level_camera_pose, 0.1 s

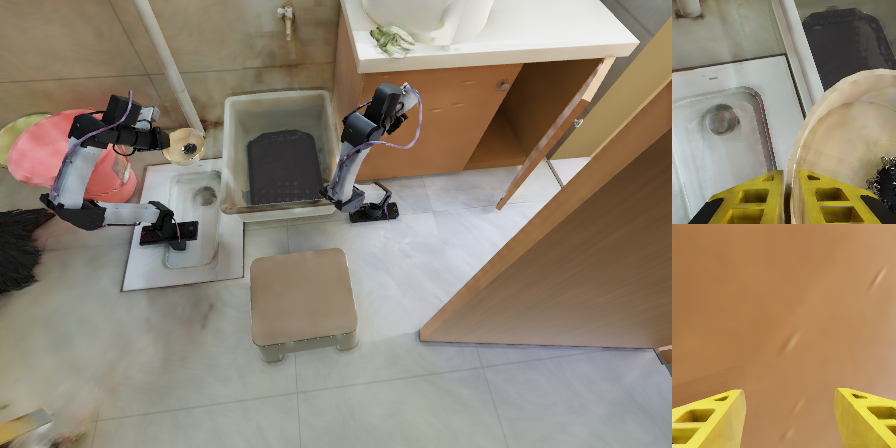R 186 689 813, 39 35 85, 68 51 -52, 46. L -534 817 774, 31 76 57, 95 -29 -13, 7. Camera 1164, 2 86 50, 100 -2 0
R546672453539535585568551448046 L367704444531576557595471487007

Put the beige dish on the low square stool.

R546672453539535585568551448045 L372705443533576556594473481000
